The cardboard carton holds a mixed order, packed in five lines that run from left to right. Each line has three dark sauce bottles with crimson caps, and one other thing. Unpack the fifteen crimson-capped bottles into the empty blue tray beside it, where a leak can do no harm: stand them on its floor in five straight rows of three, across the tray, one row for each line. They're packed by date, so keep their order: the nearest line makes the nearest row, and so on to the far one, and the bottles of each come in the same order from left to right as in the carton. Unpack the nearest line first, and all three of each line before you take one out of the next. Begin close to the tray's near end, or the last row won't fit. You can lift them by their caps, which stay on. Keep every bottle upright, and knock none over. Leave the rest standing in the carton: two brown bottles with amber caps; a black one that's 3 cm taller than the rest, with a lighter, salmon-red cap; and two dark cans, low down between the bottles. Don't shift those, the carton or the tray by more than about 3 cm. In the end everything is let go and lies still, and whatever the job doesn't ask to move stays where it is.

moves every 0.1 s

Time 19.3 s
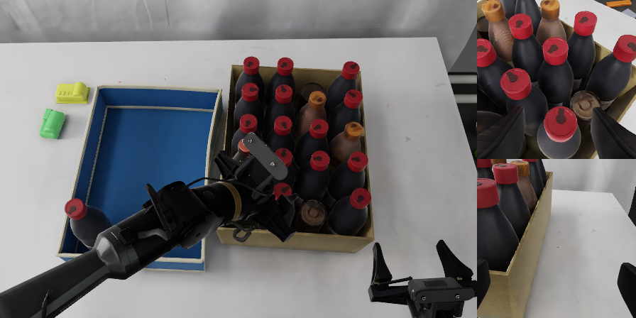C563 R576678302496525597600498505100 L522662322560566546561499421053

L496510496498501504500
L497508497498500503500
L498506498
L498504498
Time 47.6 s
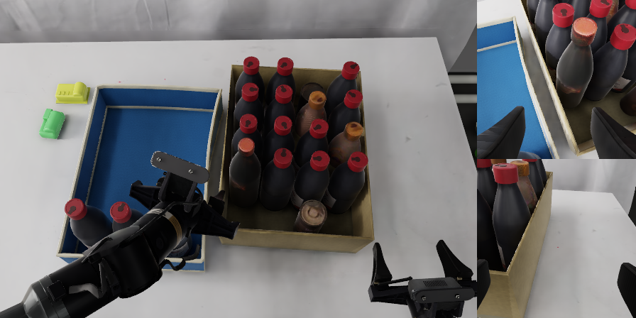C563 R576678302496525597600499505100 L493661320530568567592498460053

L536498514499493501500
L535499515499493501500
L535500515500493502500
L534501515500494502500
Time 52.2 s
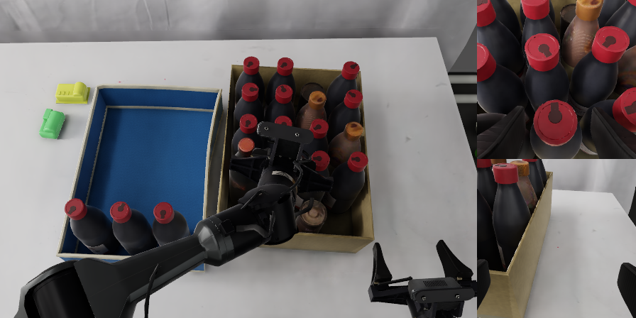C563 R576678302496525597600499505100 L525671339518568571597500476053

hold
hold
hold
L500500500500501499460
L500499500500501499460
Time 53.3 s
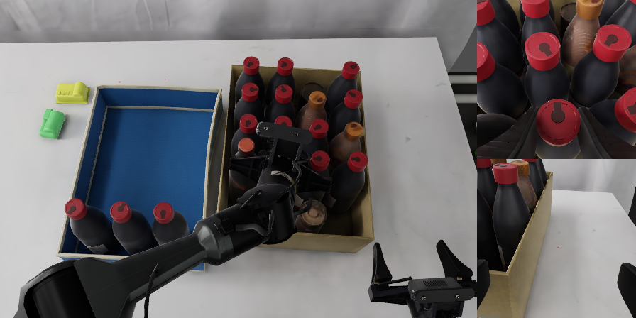C563 R576678302496525597600499505100 L525672339518569570597500476031

L500477498
L500470497
L501472498502501498490
L502475500503502497490
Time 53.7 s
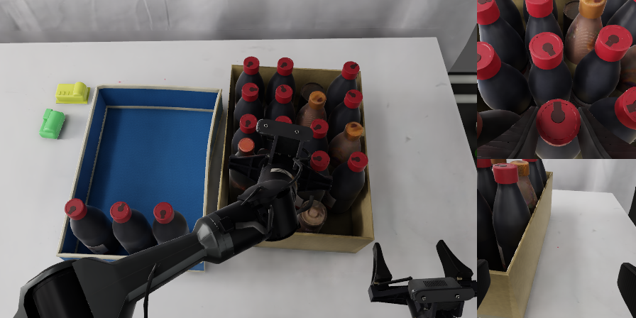C563 R576678302496525597600499505100 L524670339516571569597501476031

L502478500503502497490
L502477500504501497490
L503477500504501497490
L502477501504501496490
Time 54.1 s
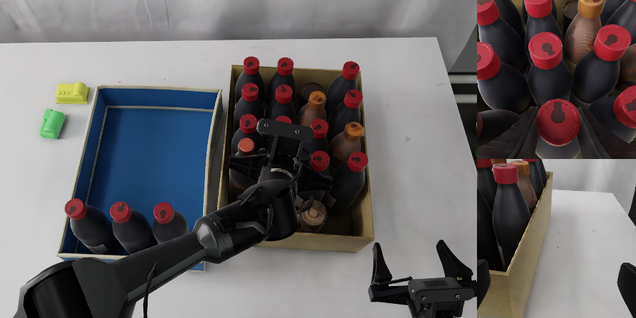C563 R576678302496525597600499505100 L524670338516571569597501476031

L501479502504501497490
L501485501503501498490
L502492501
L501498501
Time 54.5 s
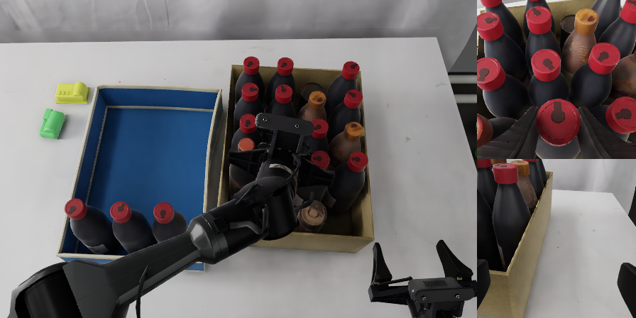C563 R576678302496525597600499505100 L524665339518568571597499475031

hold
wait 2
L500491495
L499480489500501500490
L497471482500502500490
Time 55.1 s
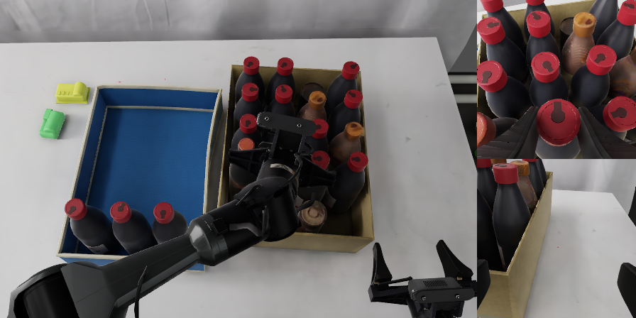C563 R576678302496525597600499505100 L524662337518568571597501475031

L496466477499503499490
L494465475498503499490
L493467474498503500490
L489468476498502500490
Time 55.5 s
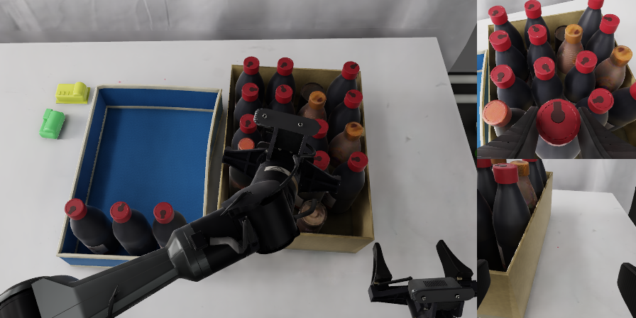C563 R576678302496525597600499505100 L523649330521568571596500471031

L485469478498502500490
L480470482499502500490
L476471485499503500490
L472475489
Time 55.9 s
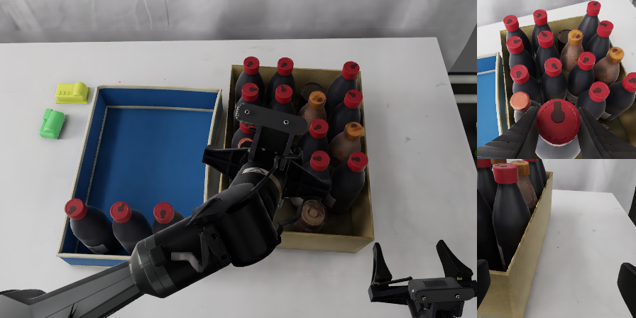C563 R576678302496525597600499505100 L516638324523567570595500469031

L469479491
L464487497
L461494501
L460501507498499502490
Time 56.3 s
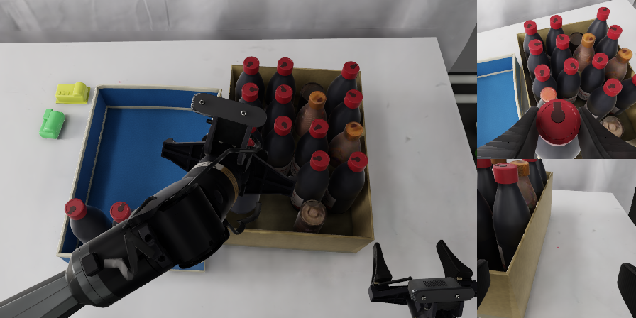C563 R576678302496525597600499505100 L504631322524567570595500468031

L462504511
L465507515499498500490
L468508517
L471510518501499498490
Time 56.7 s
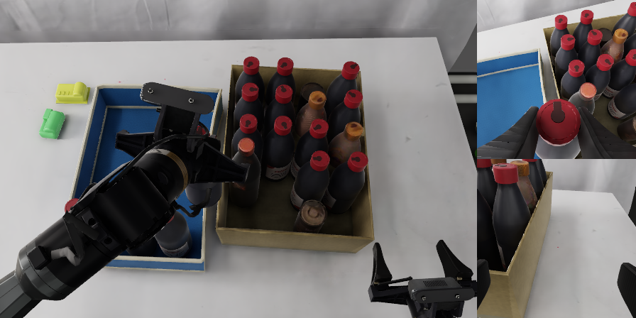C563 R576678302496525597600499505100 L489632326519569570596501472031

L472512519502499498490
L472516518502499497490
L472518517501498497490
L472519514501498497490
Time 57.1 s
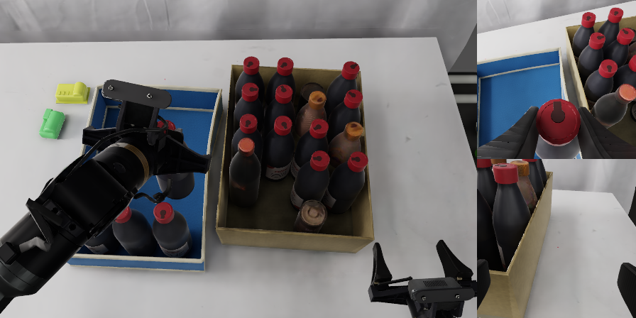C563 R576678302496525597600499505100 L477637331516568571597502476031

L472520511501498497490
L472521509500498497490
L472521508500498497490
L472521507500498497490
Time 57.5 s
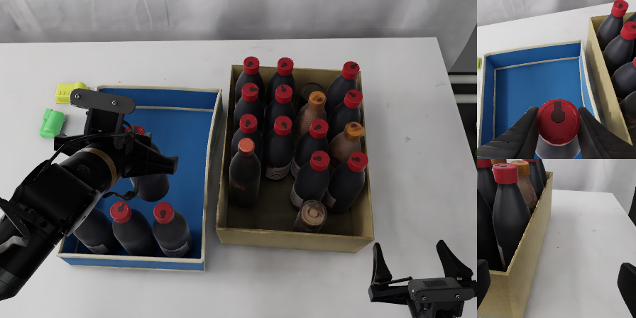C563 R576678302496525597600499505100 L464644333513569571598502480031

L472521506501498497490
L472521505502498497490
L472521505502498496490
L472521505502497496490
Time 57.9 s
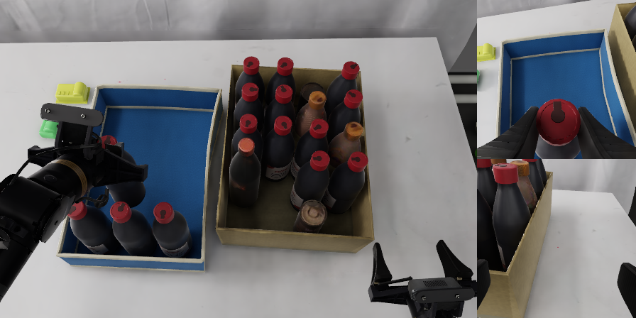C563 R576678302496525597600499505100 L452652333510569571599503484031

L472521504502497496490
L472522503502497496490
L473522503502497497490
L484515504502498496490
